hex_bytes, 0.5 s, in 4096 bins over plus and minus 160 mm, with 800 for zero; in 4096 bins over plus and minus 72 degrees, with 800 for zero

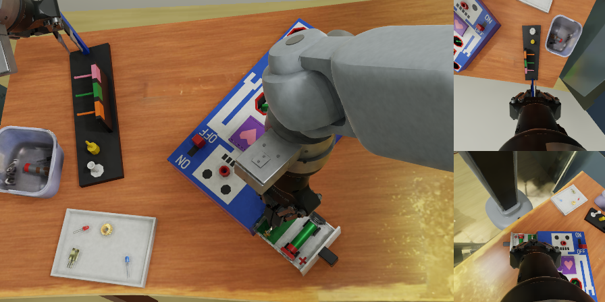R -100 828 228, -27 94 -21, -73 -6 68, 3. L -394 719 505, -7 91 41, -99 0 -16, 16. Camera 850, -18 91 37, 98 19 0

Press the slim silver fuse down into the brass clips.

7FB8027F27FA8067FBD3A800800800800800800D6C
